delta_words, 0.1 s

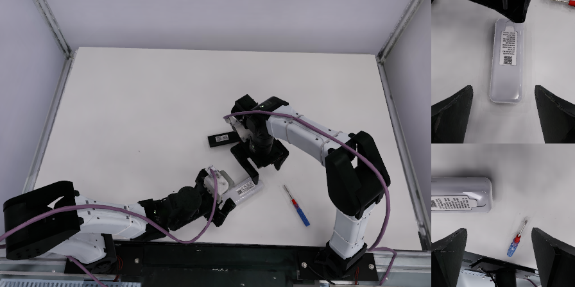R 137 879 400, 1 100 -1, 83 -1 56, 75. L 22 878 330, 74 38 56, 60 0 -80, 71. Camera 945, 0 87 49, 100 0 0

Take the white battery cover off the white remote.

R up 1 away 1 tipaway 0 open 1 L right 12 up 3 near 3 tipaway 2 cw 3 tipright 3 close 1
